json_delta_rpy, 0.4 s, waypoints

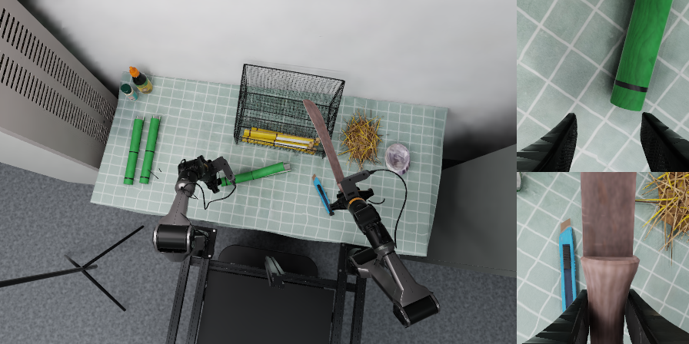R 219 -206 163, 43 7 -90, 45 -88 14, 26. L 241 259 72, 11 -20 -97, -84 -54 2, 47. Camera 40 73 1308, 19 2 -98, 11 -99 0

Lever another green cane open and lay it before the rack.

{"right": {"position": {"x": 0.1, "y": 0.2, "z": 0.0}, "rotation": {"roll": 0.1, "pitch": 0.0, "yaw": 0.0}, "grip": 0.01}, "left": {"position": {"x": 2.7, "y": 138.2, "z": 9.5}, "rotation": {"roll": 0.0, "pitch": -0.6, "yaw": 27.2}, "grip": 0.48}}
